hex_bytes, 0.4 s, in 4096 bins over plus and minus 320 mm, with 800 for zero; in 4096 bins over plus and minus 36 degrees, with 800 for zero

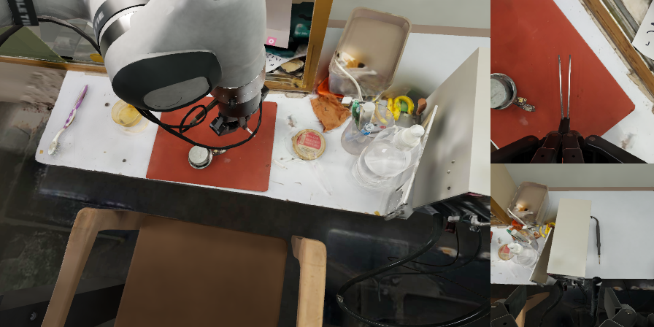R 328 213 17, 8 88 46, 98 2 -19, 89. L -60 527 246, -5 100 6, 73 0 68, 0. Camera 594, -10 95 29, 99 10 0

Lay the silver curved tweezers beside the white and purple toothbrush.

80080080080080080000D8217E67D1800800800FFD
